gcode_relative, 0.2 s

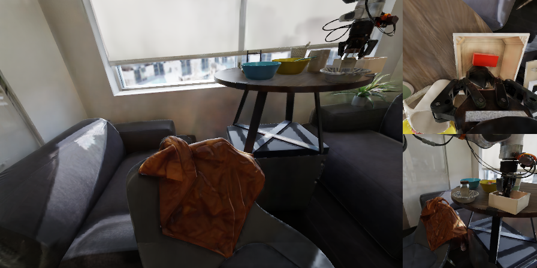R 542 -475 40, -1 2 -100, -97 23 1, 49. Camera 178 519 151, 78 -41 -47, -50 -86 -6

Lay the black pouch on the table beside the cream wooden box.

G91 G1 X0.3 Y-0.1 Z-0.4 A-0.1 B0.0 C0.0 S9.1
